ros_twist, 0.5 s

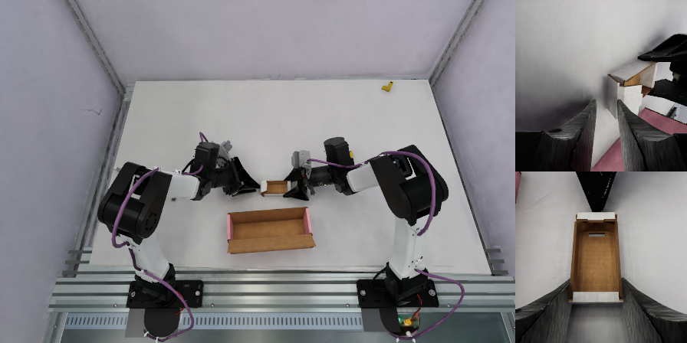R 308 -29 18, 0 95 -31, 100 0 0, 45. L 313 70 22, 38 -72 -58, 2 -62 78, 20. Camera -167 21 946, 50 4 -87, 0 -100 -4

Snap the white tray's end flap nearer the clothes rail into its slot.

right_twist: {linear: {x: 0.000, y: 0.000, z: 0.000}, angular: {x: 0.00, y: 0.00, z: 0.00}}
right_gripper: {position: 0.038}
left_twist: {linear: {x: 0.000, y: -0.001, z: 0.001}, angular: {x: 0.00, y: 0.00, z: 0.00}}
left_gripper: {position: 0.021}
